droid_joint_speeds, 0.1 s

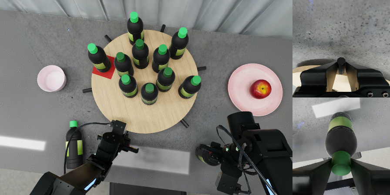R joints 2 96 66 -74 -5 -159, 230 -226 207, -26 9 -96, -33 -95 0, 29. L joints -25 121 32 29 5 -9, 303 95 28, 42 -30 -86, 32 93 -17, 16. Camera 314 1 853, 18 1 -98, 0 -100 -1

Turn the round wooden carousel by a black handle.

[0.00, 0.00, 0.00, 0.00, 0.00, 0.00, 1.00, -0.37, 0.03, 0.11, -0.10, -0.34, -0.57, 0.89]
